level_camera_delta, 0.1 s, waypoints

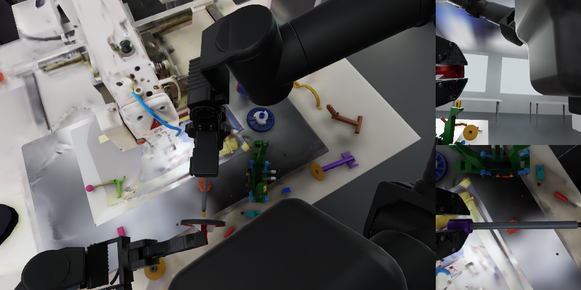R -27 552 232, 0 100 1, -100 0 3, 20. L -37 558 15, 96 -17 23, 17 98 -1, 20. Camera 757, 0 92 39, 100 0 0

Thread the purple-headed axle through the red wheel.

R500500500500500500480 L500500507500500500480
